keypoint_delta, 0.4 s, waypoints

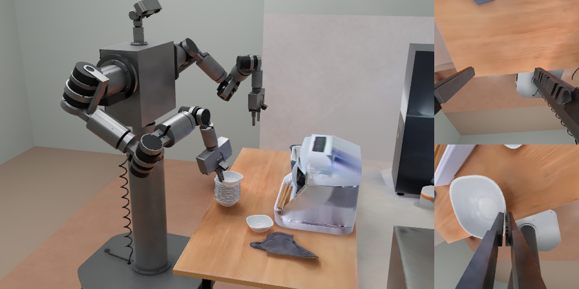R 16 752 1673, 22 94 24, -65 33 -68, 3. L 191 672 2182, 0 100 -1, -35 -1 -94, 78. Camera 922, 0 34 94, 100 0 0

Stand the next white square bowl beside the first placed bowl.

R499497472501502493507499500
